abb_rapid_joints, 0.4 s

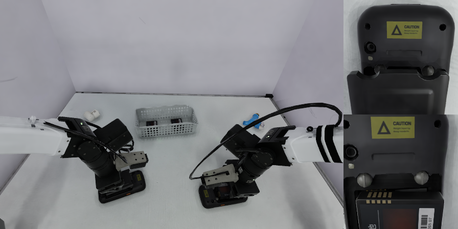R joints 45 91 49 -37 -5 -55, 198 -184 39, 6 19 -98, 98 16 10, 50. L joints -48 92 55 -42 -1 20, 207 178 52, 14 -12 -98, -92 -38 -8, 57. Camera -86 4 589, 76 0 -65, 2 -100 2
T_ROB_R: MoveAbsJ [45.0,91.4,49.2,-36.8,-5.4,-54.7], vmax, fine, tool0;
T_ROB_R: g_MoveTo 49.8;
T_ROB_L: MoveAbsJ [-48.0,91.9,54.6,-41.9,-0.8,20.5], vmax, fine, tool0;
T_ROB_L: g_MoveTo 57.4;

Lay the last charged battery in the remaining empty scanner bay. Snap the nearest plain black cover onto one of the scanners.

T_ROB_R: MoveAbsJ [44.9,92.0,49.5,-38.1,-5.4,-55.2], vmax, fine, tool0;
T_ROB_R: g_MoveTo 38.4;
T_ROB_L: MoveAbsJ [-48.1,92.7,52.4,-38.9,-0.9,20.2], vmax, fine, tool0;
T_ROB_L: g_MoveTo 46.0;
